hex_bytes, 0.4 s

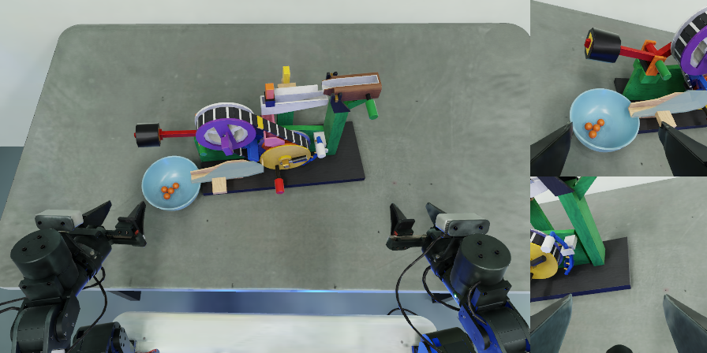R 258 663 246, -20 43 88, 96 25 10, 69. L -260 650 246, 26 44 86, 95 -29 -13, 69. Camera 851, -1 90 43, 100 1 0

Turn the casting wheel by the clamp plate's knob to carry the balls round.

8398667AD8047DF813333800800800800800800353
